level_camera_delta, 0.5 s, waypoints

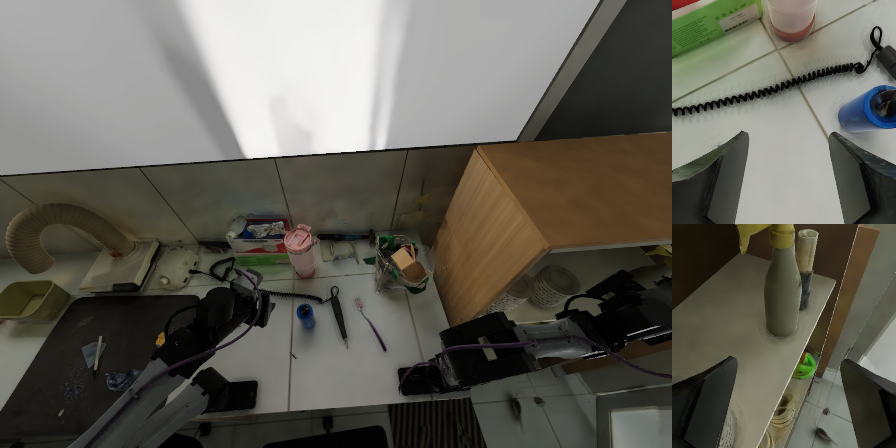R 687 601 225, 88 8 47, 47 -3 -88, 86. L -238 719 284, 36 53 77, 91 -1 -42, 65. Camera 884, -2 79 62, 100 3 0

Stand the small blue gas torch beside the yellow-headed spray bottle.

R341487420499542514501 L440490508485479506501
